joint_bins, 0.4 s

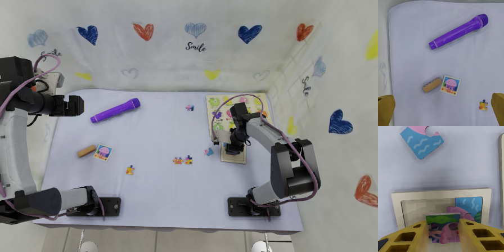R joints 12 88 49 -48 -10 -71, 239 -230 38, 1 18 -98, 99 -11 -1, 28. L joints 12 76 97 -84 6 10, 268 352 308, 47 0 -89, 1 -100 1, 94. Camera -114 -46 907, 46 -1 -89, 0 -100 1

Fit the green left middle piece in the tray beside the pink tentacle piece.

128 128 128 128 127 128 61 128 128 128 128 128 128 255
